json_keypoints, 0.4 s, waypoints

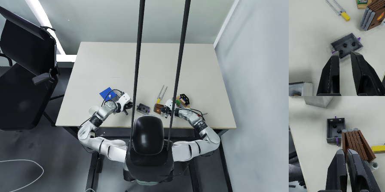R 293 -83 93, 40 77 -49, 88 -47 -2, 4. L 310 92 124, 45 -68 -58, -83 -56 1, 14. Camera -163 33 1019, 51 -1 -86, 1 -100 2
{"right": {"points": [244.1, -176.4, 151.4, 282.3, -77.9, 93.3, 303.1, -89.1, 92.7]}, "left": {"points": [256.5, 173.0, 194.2, 296.1, 82.2, 124.3, 324.3, 101.2, 124.0]}}

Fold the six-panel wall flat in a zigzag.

{"right": {"points": [243.5, -178.6, 125.9, 284.7, -82.1, 66.8, 302.2, -91.8, 66.6]}, "left": {"points": [256.1, 174.5, 195.3, 297.3, 83.5, 126.4, 326.0, 103.6, 126.1]}}
